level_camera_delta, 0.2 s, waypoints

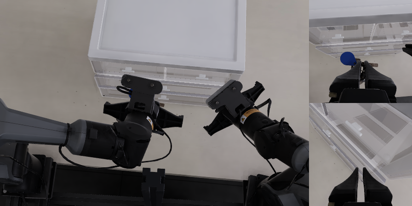R 157 862 328, -35 66 66, 76 -21 62, 8. L -13 788 285, 13 77 62, 98 0 -20, 5. Camera 978, 0 94 34, 100 0 0

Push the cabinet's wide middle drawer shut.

R503504512503505500499 L500500500500500500495
